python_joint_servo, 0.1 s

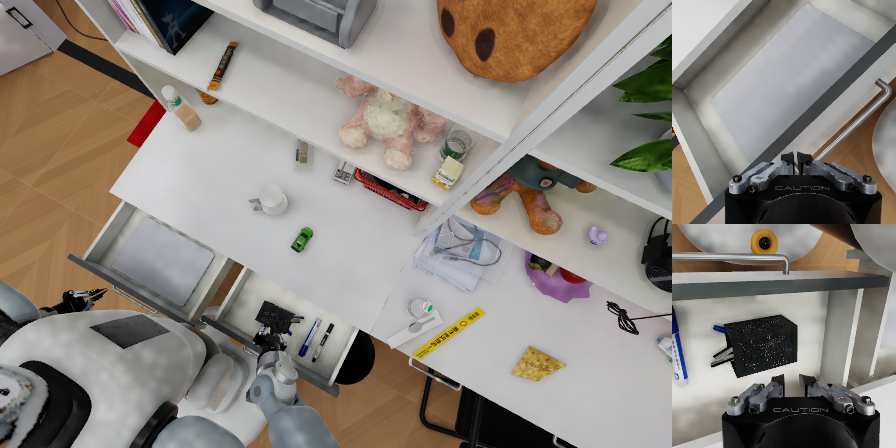R joints -15 3 -85 140 -79 1 -28, 191 -151 49, 30 41 -86, -4 91 41, 19. L joints 100 1 54 -123 -21 -10 -65, 18 367 -2, 53 1 -85, -57 -73 -37, 6. Camera 317 -306 1167, 21 11 -97, 49 -87 0
right.servo_j([-0.266, 0.051, -1.482, 2.445, -1.387, 0.020, -0.495])
right.gripper.move(0.019)
left.servo_j([1.742, 0.016, 0.945, -2.147, -0.373, -0.177, -1.137])
left.gripper.move(0.006)

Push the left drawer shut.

right.servo_j([-0.297, -0.083, -1.514, 2.401, -1.545, 0.027, -0.300])
right.gripper.move(0.010)
left.servo_j([1.737, -0.029, 0.934, -2.123, -0.372, -0.135, -1.142])
left.gripper.move(0.000)
